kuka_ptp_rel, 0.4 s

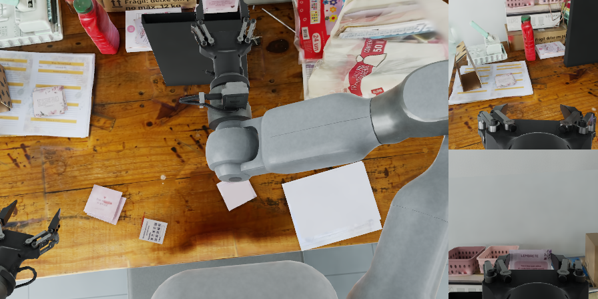R joints -141 -63 82 114 90 35 85, 625 -68 371, 100 -1 -8, -1 -100 -3, 70. L joints 117 -68 -73 -137 -24 33 32, 297 330 202, 78 -23 -58, -28 -96 -1, 89. Camera 98 -23 1314, 24 -2 -97, -10 -100 0

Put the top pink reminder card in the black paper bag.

R: PTP_REL {A1 -5.58, A2 1.36, A3 2.66, A4 -1.61, A5 -4.50, A6 -1.88, A7 0.15}
R: GRIP(63.3)
